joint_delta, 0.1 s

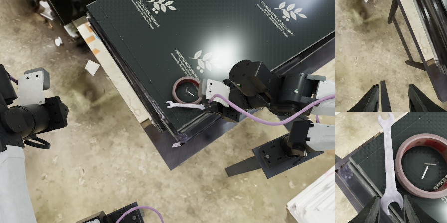R joints 44 60 40 -29 -9 -13, 195 -86 160, 36 56 -74, 86 -51 2, 23. L joints -1 77 83 -72 12 8, 294 272 263, 39 -21 -90, -22 -97 13, 30. Camera 25 106 814, 29 -12 -95, -39 -92 0

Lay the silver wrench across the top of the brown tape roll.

R470520547470517526495 L553481535455472516499
